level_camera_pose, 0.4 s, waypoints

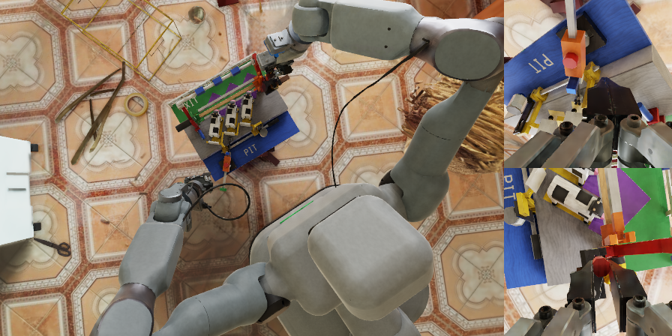R 53 1029 343, -29 95 -14, -42 1 91, 12. L -141 1116 40, 22 90 37, -97 19 12, 0. Camera 1533, 0 100 5, 100 0 0
R513757336471595486458501591012 L465779260522590537403519512000

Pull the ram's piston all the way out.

R513757336471595485458501591000 L471786247527590535404524513000
